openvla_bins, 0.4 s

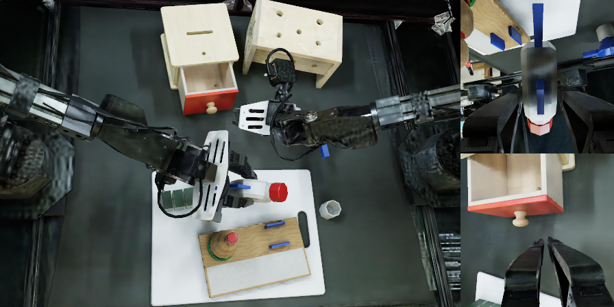R 20 -85 865, -56 -22 80, 82 -2 57, 3. L 37 66 733, 58 29 76, 16 -96 25, 33. Camera 863, 17 -32 -93

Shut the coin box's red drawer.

119 126 141 128 126 131 10 150 143 123 125 72 119 85
